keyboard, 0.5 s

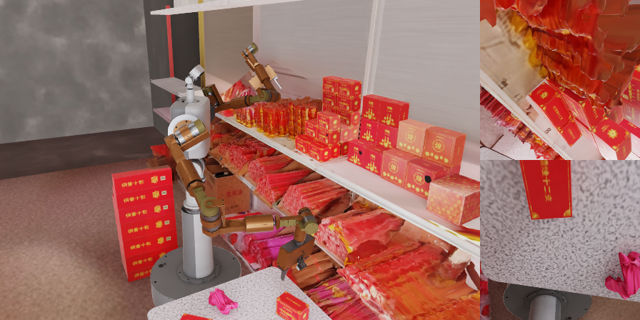R 200 898 1182, -11 98 13, -75 0 -66, 84. L 207 366 2228, 64 77 -3, 77 -64 -5, 84. Base. Camera 1127, 0 34 94, 100 0 0

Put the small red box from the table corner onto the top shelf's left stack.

R> d9 f28 s3 q2
